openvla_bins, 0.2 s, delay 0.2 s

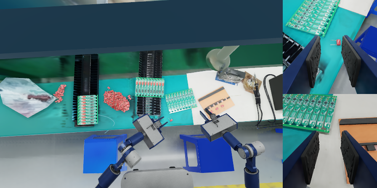R 348 102 1104, -30 -50 81, 91 -40 9, 27. L 117 147 1072, 64 -27 72, 55 81 -19, 26. Camera 1162, 0 -22 -97

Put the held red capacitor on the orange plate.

106 136 126 128 125 120 80 115 130 122 128 128 128 77
